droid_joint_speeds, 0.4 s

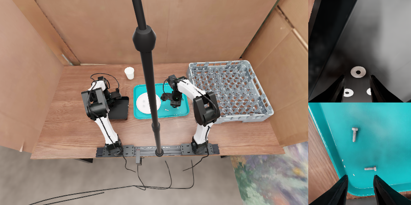R joints 22 103 75 -65 -2 -59, 296 -129 84, -2 1 -100, 99 -16 -2, 33. L joints 14 116 78 -54 -1 74, 344 344 24, -3 0 -100, -86 -51 2, 31. Camera -187 10 989, 49 0 -87, -2 -100 -2

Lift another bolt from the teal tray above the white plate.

[0.27, 0.17, 0.15, 0.01, 0.00, 0.25, 0.62, 0.00, 0.00, 0.00, 0.00, 0.00, 0.00, 0.64]
